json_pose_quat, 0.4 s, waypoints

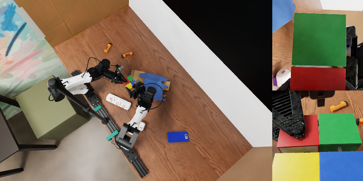R 279 63 205, -5 95 -31, 99 1 -13, 72. L 255 112 215, 52 -82 -26, 15 -22 96, 36. Camera 56 -272 1349, 19 24 -95, 81 -59 1
{"right": {"position": [0.279, 0.063, 0.205], "rotation": [0.454, -0.593, -0.549, -0.375], "gripper": 0.072}, "left": {"position": [0.255, 0.112, 0.215], "rotation": [0.584, 0.762, 0.224, 0.166], "gripper": 0.036}}

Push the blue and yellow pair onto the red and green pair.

{"right": {"position": [0.274, 0.070, 0.212], "rotation": [0.463, -0.565, -0.569, -0.377], "gripper": 0.031}, "left": {"position": [0.244, 0.102, 0.212], "rotation": [0.592, 0.767, 0.208, 0.136], "gripper": 0.000}}
